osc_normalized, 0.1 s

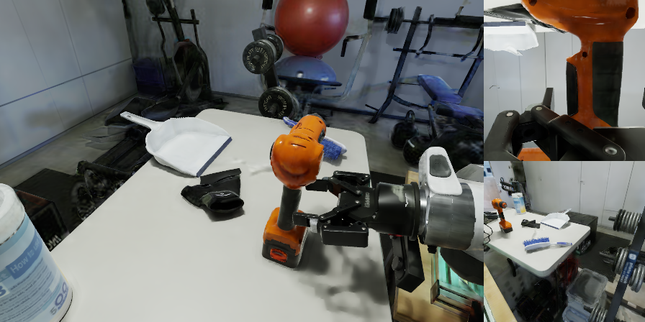R 378 404 137, 96 12 -24, -12 99 0, 88. Camera 303 751 437, 39 -73 -55, -87 -49 4

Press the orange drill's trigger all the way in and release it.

[0.017, 0.001, -0.005, 0.000, 0.000, 0.000, -0.99]
